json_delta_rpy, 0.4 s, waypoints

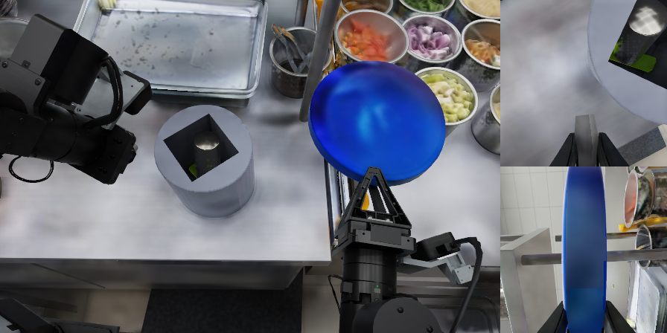R 232 -165 240, 100 -4 2, 3 3 -100, 24. L 263 166 189, 33 -15 -93, -38 -92 1, 15. Camera 44 -37 667, 41 4 -91, 11 -99 0

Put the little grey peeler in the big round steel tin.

{"right": {"position": {"x": 0.0, "y": 0.0, "z": 0.1}, "grip": 0.13}, "left": {"position": {"x": 32.2, "y": -86.0, "z": 0.3}, "rotation": {"roll": 3.5, "pitch": 6.7, "yaw": 2.4}, "grip": 0.10}}
